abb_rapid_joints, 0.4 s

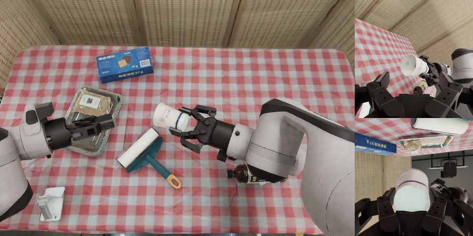R joints -17 12 21 -143 105 113 -18, 493 -7 201, 32 93 -18, -94 33 5, 57. L joints 27 -2 -8 -151 -89 103 48, 463 171 246, 42 -88 -20, -45 -40 80, 85. Camera 253 -19 860, 35 2 -94, 8 -100 1
T_ROB_R: MoveAbsJ [-16.6,11.8,21.4,-143.0,105.4,113.3,-18.0], vmax, fine, tool0;
T_ROB_R: g_MoveTo 57.2;
T_ROB_L: MoveAbsJ [27.3,-1.9,-8.0,-150.9,-89.3,102.9,48.4], vmax, fine, tool0;
T_ROB_L: g_MoveTo 84.8;

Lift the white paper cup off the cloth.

T_ROB_R: MoveAbsJ [-19.6,19.4,21.6,-145.1,112.4,91.5,-32.0], vmax, fine, tool0;
T_ROB_R: g_MoveTo 57.0;
T_ROB_L: MoveAbsJ [19.6,-23.7,-13.8,-168.8,-113.8,113.3,32.1], vmax, fine, tool0;
T_ROB_L: g_MoveTo 85.0;
